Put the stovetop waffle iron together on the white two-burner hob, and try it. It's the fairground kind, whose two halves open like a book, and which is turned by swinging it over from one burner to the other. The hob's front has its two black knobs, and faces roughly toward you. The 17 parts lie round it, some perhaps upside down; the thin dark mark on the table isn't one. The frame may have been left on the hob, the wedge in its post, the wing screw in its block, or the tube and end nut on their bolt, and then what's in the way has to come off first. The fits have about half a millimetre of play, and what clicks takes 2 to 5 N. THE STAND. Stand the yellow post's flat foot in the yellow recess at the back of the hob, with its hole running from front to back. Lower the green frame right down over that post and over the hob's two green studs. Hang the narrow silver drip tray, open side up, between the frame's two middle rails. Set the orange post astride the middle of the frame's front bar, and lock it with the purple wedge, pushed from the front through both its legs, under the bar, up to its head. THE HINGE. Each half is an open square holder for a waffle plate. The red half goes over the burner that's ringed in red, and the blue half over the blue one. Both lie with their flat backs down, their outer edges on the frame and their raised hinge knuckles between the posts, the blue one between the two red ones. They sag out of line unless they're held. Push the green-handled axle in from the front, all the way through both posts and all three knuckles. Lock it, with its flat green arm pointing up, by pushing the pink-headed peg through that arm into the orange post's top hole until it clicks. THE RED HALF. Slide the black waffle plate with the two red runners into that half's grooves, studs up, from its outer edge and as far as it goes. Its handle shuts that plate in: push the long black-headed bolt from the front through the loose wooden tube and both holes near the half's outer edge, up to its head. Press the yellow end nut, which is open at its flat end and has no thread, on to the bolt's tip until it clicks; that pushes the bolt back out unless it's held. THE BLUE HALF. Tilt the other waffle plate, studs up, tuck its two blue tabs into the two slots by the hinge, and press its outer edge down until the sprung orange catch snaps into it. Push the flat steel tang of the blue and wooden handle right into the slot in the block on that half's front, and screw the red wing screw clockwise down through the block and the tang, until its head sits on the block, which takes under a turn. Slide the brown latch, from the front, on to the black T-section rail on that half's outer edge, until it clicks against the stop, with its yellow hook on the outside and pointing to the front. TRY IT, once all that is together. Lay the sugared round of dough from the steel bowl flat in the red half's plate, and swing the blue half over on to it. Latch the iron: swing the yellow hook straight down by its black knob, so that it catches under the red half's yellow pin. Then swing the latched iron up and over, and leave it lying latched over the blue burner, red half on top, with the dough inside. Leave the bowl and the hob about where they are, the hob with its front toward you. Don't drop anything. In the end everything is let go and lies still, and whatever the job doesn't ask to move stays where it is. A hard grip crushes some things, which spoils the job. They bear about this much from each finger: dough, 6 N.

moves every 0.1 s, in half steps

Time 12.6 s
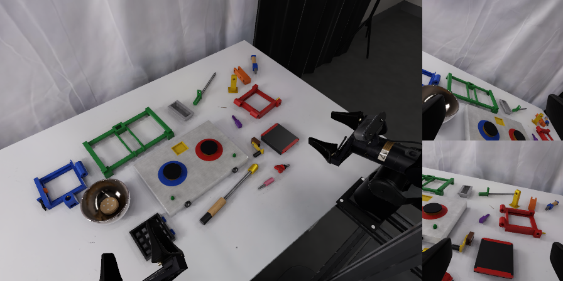C552 R570633363431524569568489572100 L465615287460498592576444532100

R496476509488504496460
R490454520476508495460
R479430542466516492460
R470422557462520494474
R461436566465522494487
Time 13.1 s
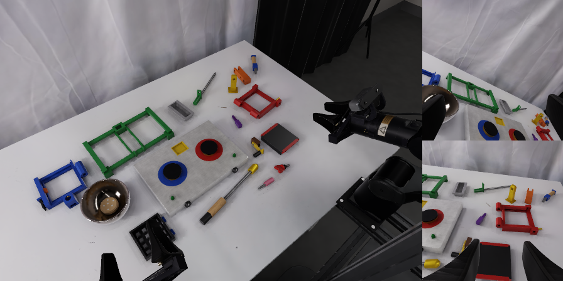C552 R566622370438540568573498568042 L465615287460498592576444532100

R457452568468522493500
R458466569472522491500
R456474572477522490500
R453482572482522491500
R452488574482522491500
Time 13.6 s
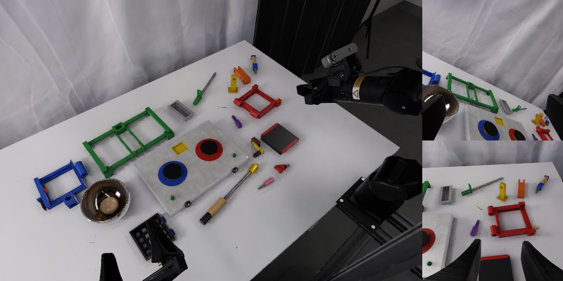C552 R557616384451555567583507555041 L465615287460498592576444532100

R466492552488514493500
R463500552490514493500
R458508559489516492500
R452506571489520494500
R466506552492514494500
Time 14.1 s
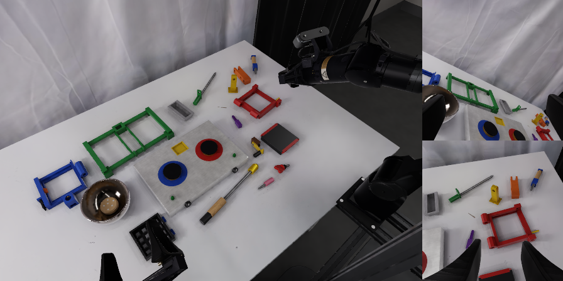C552 R549617396462564567590508544041 L465615287460498592576444532100

R464512551494514495500
R461518556492516494500
R452524567492518494500
R466520549495512494500
R466524549496514495500
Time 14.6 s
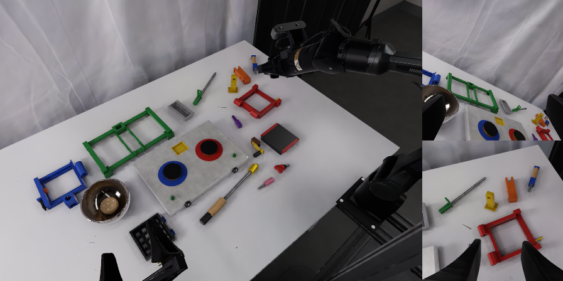C552 R541620407471568567594507534041 L465615287460498592576444532100

R462530554496516495500
R455538564495518494500
R468528546498512493500
R469532544499512494500
R468538549499514494500
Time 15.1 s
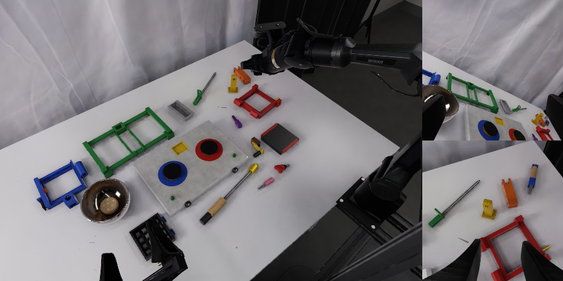C552 R535626416478571567597505525041 L465615287460498592576444532100

R461548558499518494500
R473536542499514494500
R473540540499514494500
R472546544501514496500
R466556552502516494500
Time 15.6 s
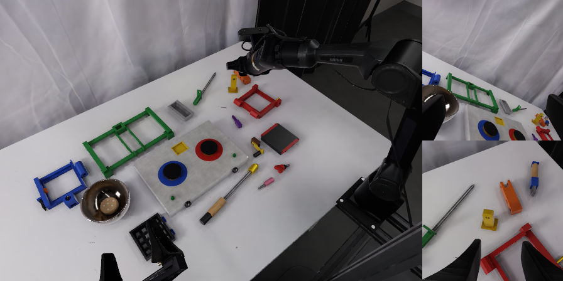C552 R527637426488572568599504514041 L465615287460498592576444532100

R477544538501512496500
R480544533502512494500
R482540531504512495500
R482542531504510495500
R485540526502510497500
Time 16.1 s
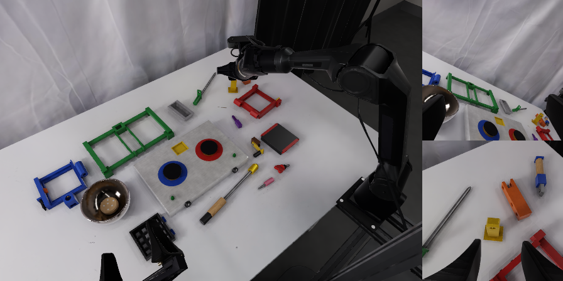C552 R522647433494572569600502506041 L465615287460498592576444532100

R489528522502508497500
R491522518502506497500
R494516515502504497500
R495516514502504497500
R496514512502504497500
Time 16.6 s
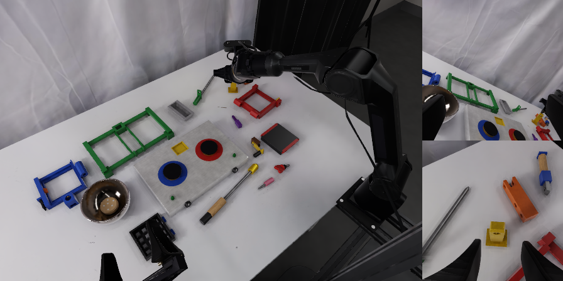C552 R520652436497572569600502503041 L465615287460498592576444532100

R497514510504504495500
R497514510504504495500
R496514509502504497500
R497508508
R499504504
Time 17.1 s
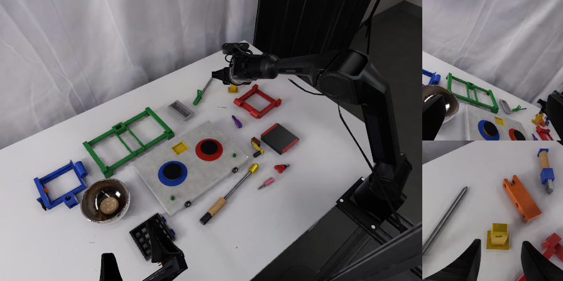C552 R520654437499572569600501500041 L465615287460498592576444532100

hold
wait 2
R502508517504500495500
R502516527
R500518527504500498500
R501518526
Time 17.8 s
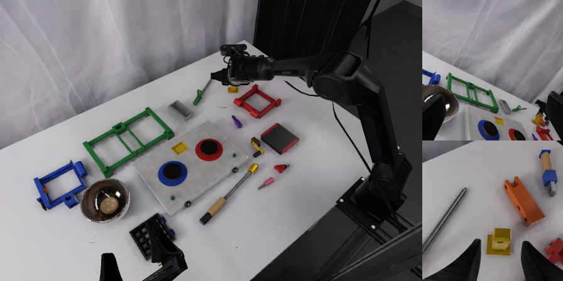C552 R519657440500571570600499500041 L465615287460498592576444532100

R502514524
R502512524
R500508517
R498508516
R500508517
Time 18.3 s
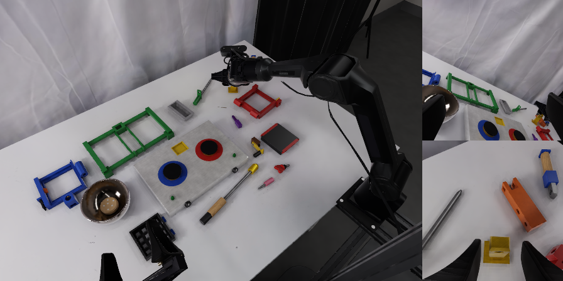C552 R520660443501571570600499499041 L465615287460498592576444532100

R498510519
R500510520
R499506514
R500502510
R500498507
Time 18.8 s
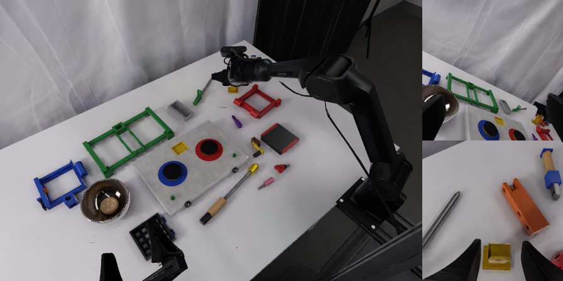C552 R520661444501571570600499499041 L465615287460498592576444532100

R498498506
R498498506
R498498506
R499498504
hold
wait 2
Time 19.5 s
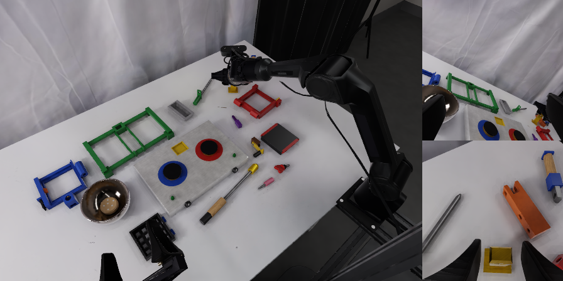C552 R520661445500571571600500500041 L465615287460498592576444532100

hold
R500500500501500498467
R500500500501500498467
R500502500501500498482
R501502498500502500489
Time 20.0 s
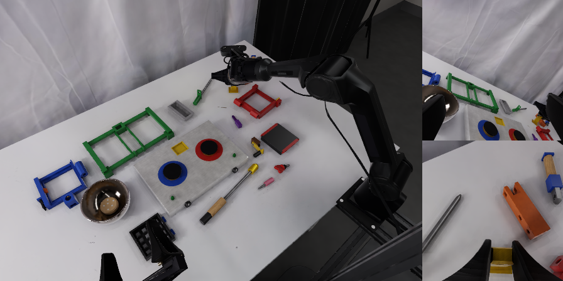C552 R520661445500570571600499500020 L465615287460498592576444532100

R501502498500502500488
R501502498498500499488
R500484497
R500468497
R500456497
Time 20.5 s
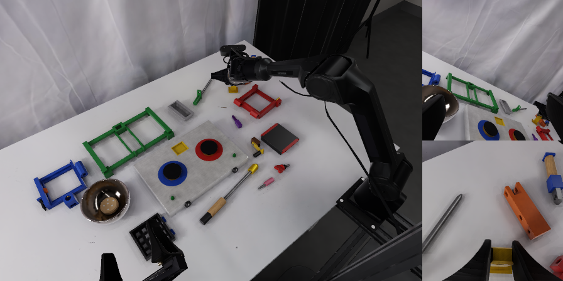C552 R520660445500571571600498501020 L465615287460498592576444532100

R501444498
R500448500
R502460501
R503472500
R503478500
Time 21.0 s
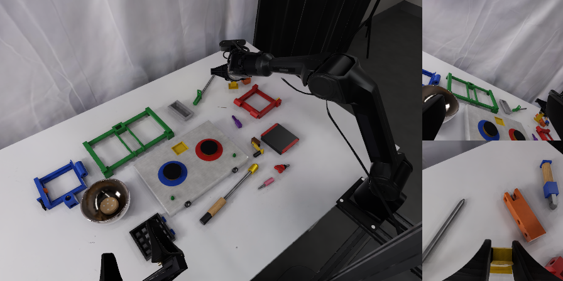C552 R519656445501571570600498501020 L465615287460498592576444532100

R503478500
R503478500
R502482501
R502488501
R502494501
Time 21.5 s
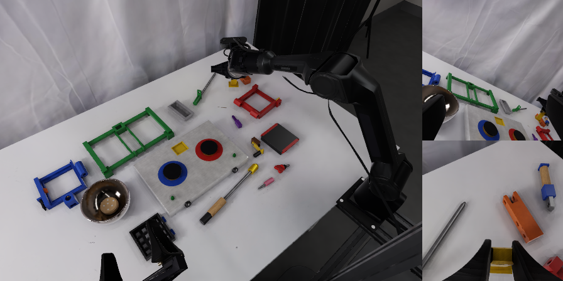C552 R519654445500571571600499501020 L465615287460498592576444532100

hold
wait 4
R479498482500496500490
R456498465500490497490
R438496446500484497490
R425494434498480496490
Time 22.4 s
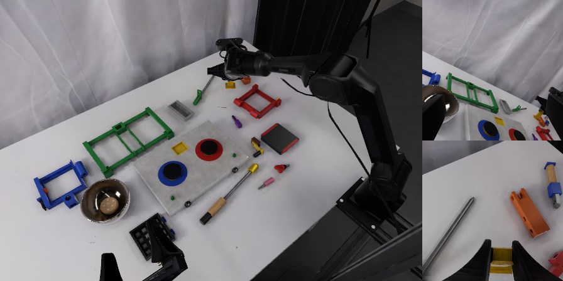C552 R515653441498571571600498505020 L465615287460498592576444532100

R424494431497478498490
R432494431498480496490
R436494429498480496490
R438494429498480496490
R440492427498478496490
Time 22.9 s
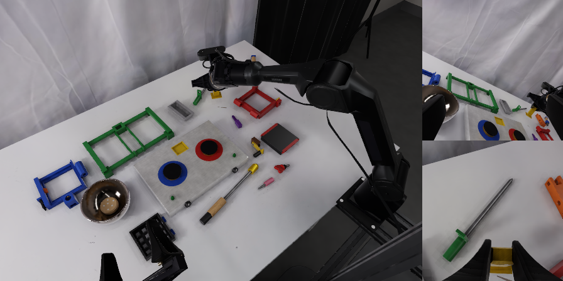C552 R501652427490572569598495519020 L465615287460498592576444532100

R439492424498478496490
R440492423498480496490
R444494421498480496490
R446494419498478496490
R448494419498478496490
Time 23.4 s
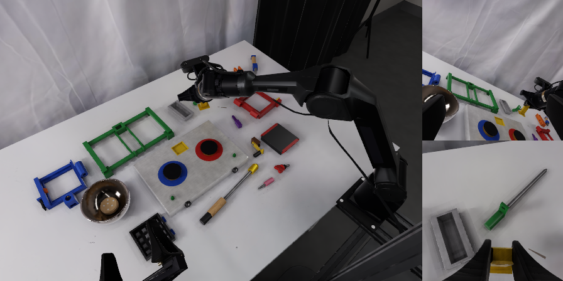C552 R490650412483574566594493533020 L465615287460498592576444532100

R451494418498478496490
R454494415498480496490
R454494415498480496490
R458494413498478496490
R459494412498478496490
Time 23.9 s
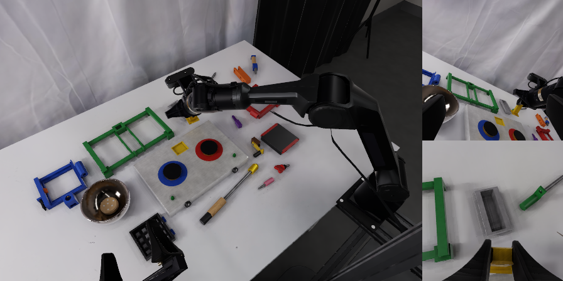C552 R481649396476575561588491546020 L465615287460498592576444532100

R462496411498478496490
R466496412498478496490
R471496418498480496490
R476496429498484496490
R481498448500488497490
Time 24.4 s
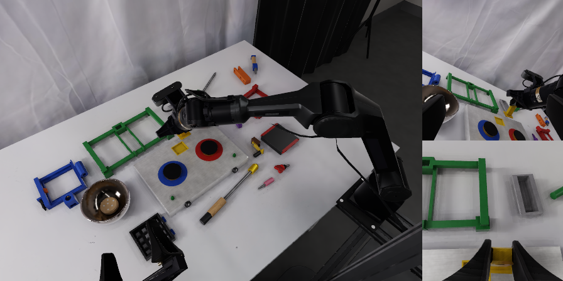C552 R475648380470577557581489558020 L465615287460498592576444532100

R485502456498490499490
R489506464498492499490
R491508466498492499490
R491508468500492497490
R492512477500494497490
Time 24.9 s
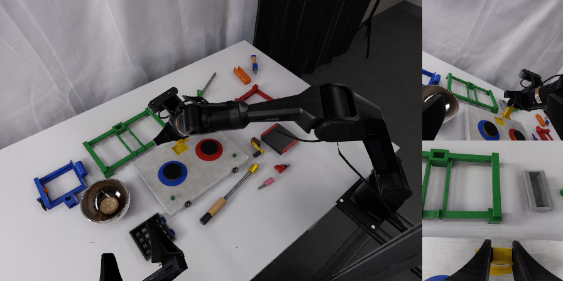C552 R474648376468577555579489560020 L465615287460498592576444532100

R495518484
R498524489
R497528490
R499530492
R496526492
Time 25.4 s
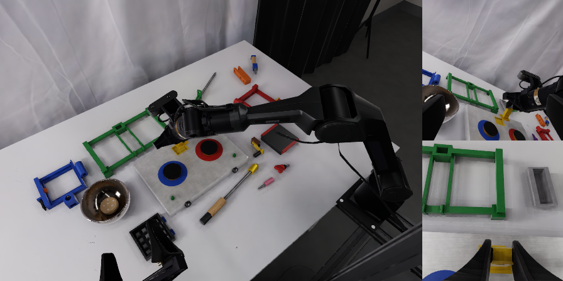C552 R474649374468578555578489561020 L465615287460498592576444532100

R495524494
R495520494
R495520494
R495520494
R495520494
R498518496
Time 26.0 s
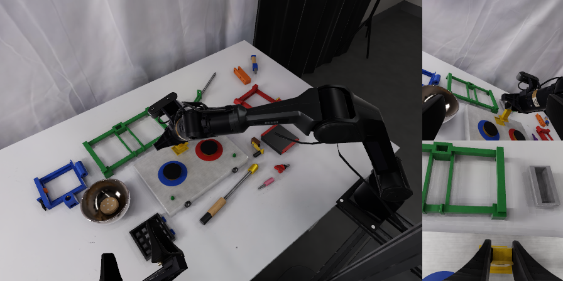C552 R473651374468577555578489561020 L465615287460498592576444532100

R498512499
R498504499
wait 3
R498504499
R498510499
R498514499500500503490
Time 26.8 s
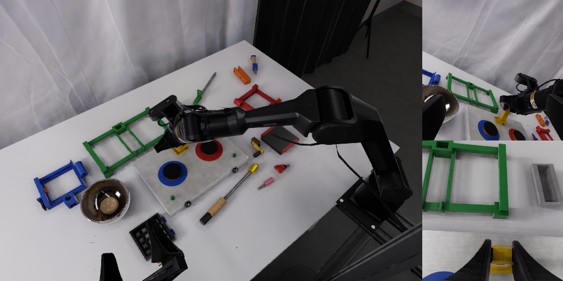C552 R473653374468577555578489562020 L465615287460498592576444532100

R500520500
R502514501
R502508501
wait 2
R497502500
R494502501
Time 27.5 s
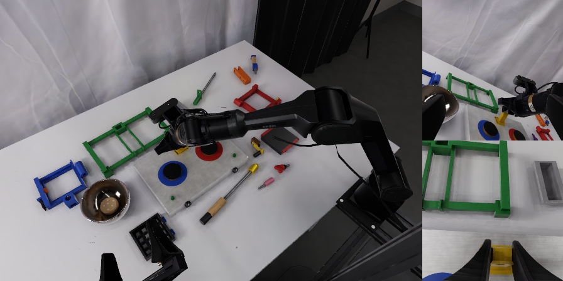C552 R473655374467577555578489562020 L465615287460498592576444532100

R492500501
R489500502
R496500502499500504490
R500498500500500513490
R503500500500498517490
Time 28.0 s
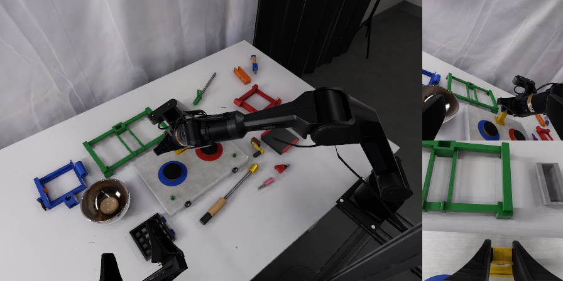C552 R472655373465576555578490562020 L465615287460498592576444532100

R504502498500498520490
R506502499500500520490
R506502499500500520490
R504502501499500514490
R500500500500500507490
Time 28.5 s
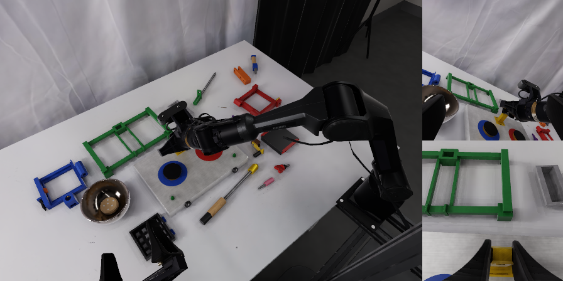C552 R474655373457571556578498563020 L465615287460498592576444532100

R500500500
hold
hold
R500500500499500502514
R500500500499500502509
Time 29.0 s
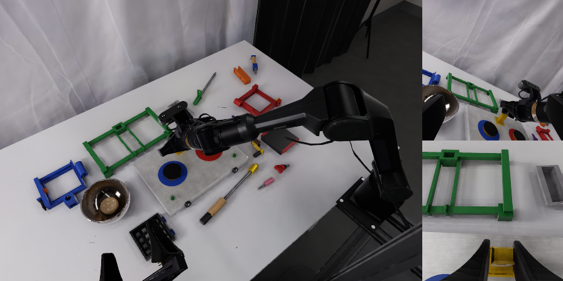C552 R473655373456570556578499563026 L465615287460498592576444532100

R500500500499500502506
R502498504
R504498505
R504498505
R511480496
R516464485
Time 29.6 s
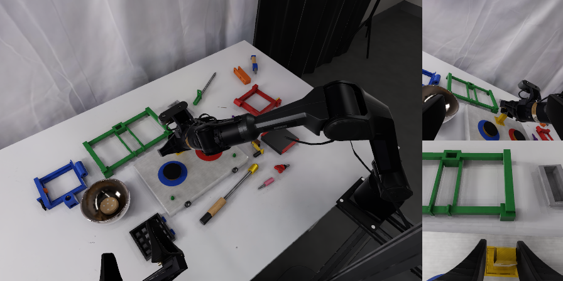C552 R474655373455570555578500563029 L465615287460498592576444532100

R524448478500500497500 L503478520491504498467
R531440476 L504458541480508497467
R554434488496496495500 L499436574468512496481
R576430505495492494500 L494428601461514496500
R584436511495490494500 L489446604461514498500
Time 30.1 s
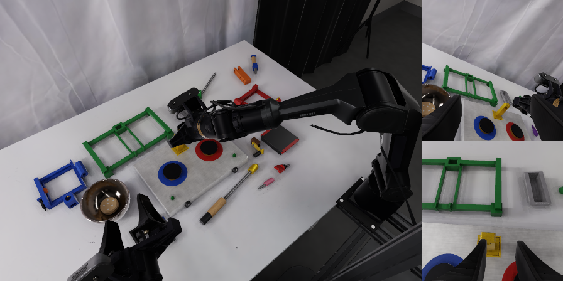C552 R481643370455571554576500565029 L464607297464513592576446537068

R584442515495490494500 L487466598466512499500
R577450510494488495500 L487480590468510499500
R552466501494490498500 L492488564478506499500
R551468498497488500500 L489494564480504500500
R558466496497488500500 L486502572478504499500
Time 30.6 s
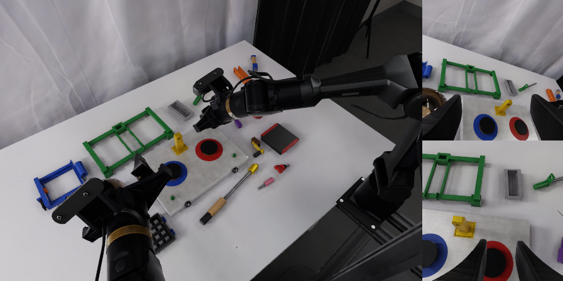C552 R498632374455574549572499569029 L461602314470534589578454544068

R571460496496486502500 L482504584477504498500
R552468497498490503500 L486502565483502500500
R553470492499488504500 L486508565483502500500
R560472490499486504500 L483516570481502498500
R572468487499484504500 L480520580480502500500
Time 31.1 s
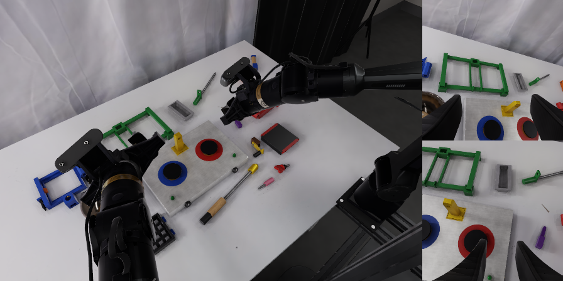C552 R512626374451574545567500574029 L456606329471547583578461549068

R553474490499488504500 L486516562486502499500
R554476485502488507500 L486520559484502501500
R560476483503486510500 L484528565483502500500
R573476480504484511500 L481534576480502500500
R552480484504488508500 L487528558484500501500
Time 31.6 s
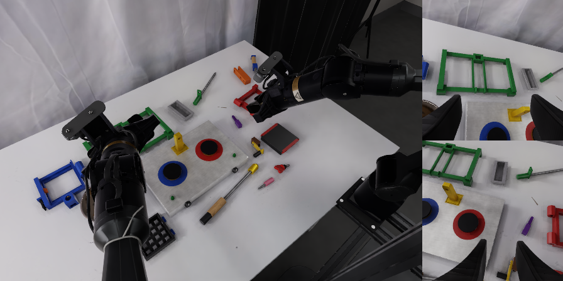C552 R527621371445572542561500580029 L452612342472558577578467553068

R548484479506488509500 L486532555486500502500
R554486478509486512500 L486538559486500502500
R565486474510484513500 L481546568483500502500
R546488479507488510500 L486534552487500500500
R534492481507490510500 L487538550486500502500
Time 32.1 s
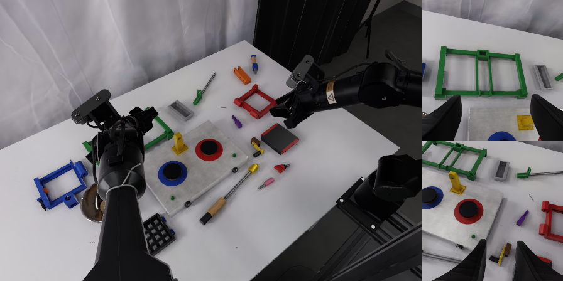C552 R538619367438567541554499584029 L449620352471565570578473557068

R530494483509492512500 L486544552486498502500
R534494481510492510500 L484554561483498502500
R524494485508494509500 L488544546488498503500
R509494492505496506500 L488546543488498503500
R498494496 L486552545488498503500
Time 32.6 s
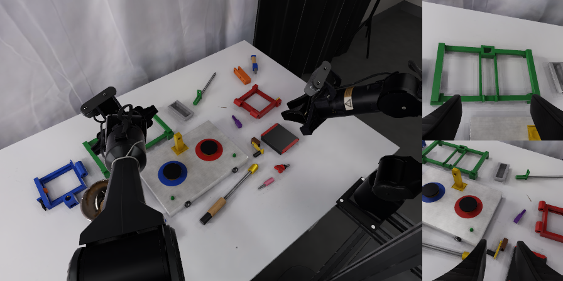C552 R545620365434563542551496586029 L445630361469571563578480560068

R494492498 L484560551485498504500
R494492498 L490548537489500502500
R494492498 L491550536488498503500
R496494499 L488556539489498504500
R496496499 L486566545486498505500
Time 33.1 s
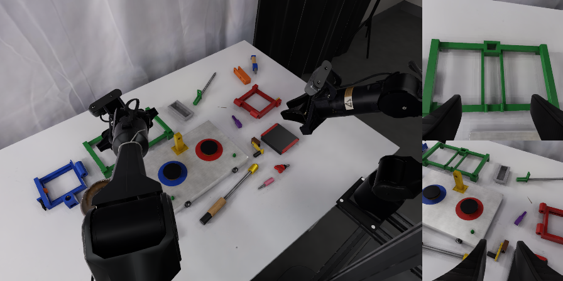C552 R544619365433561542551497586029 L442644369467577555577488563068

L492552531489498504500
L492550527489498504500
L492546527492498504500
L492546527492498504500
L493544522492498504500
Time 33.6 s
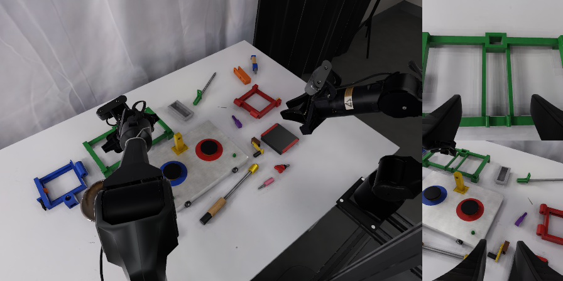C552 R544619365433561542551497586029 L439656374465580548577495564068

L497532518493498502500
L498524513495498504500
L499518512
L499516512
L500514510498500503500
